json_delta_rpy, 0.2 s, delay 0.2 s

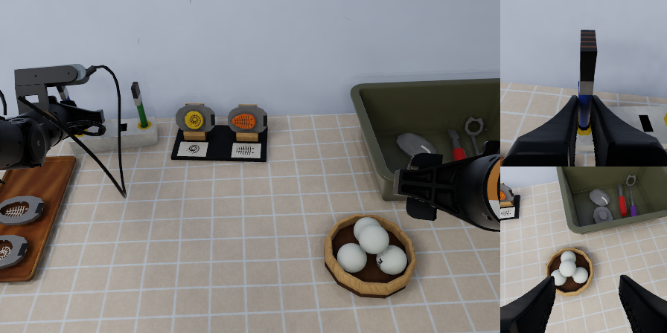R 270 -167 219, 64 -11 -76, -17 -99 0, 65. L 579 345 88, 89 11 -45, 12 -99 -1, 11. Camera 10 27 525, 70 1 -71, -1 -100 -2

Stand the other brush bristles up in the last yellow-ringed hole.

{"left": {"position": {"x": 0.2, "y": 0.3, "z": -7.7}, "grip": 0.00}}
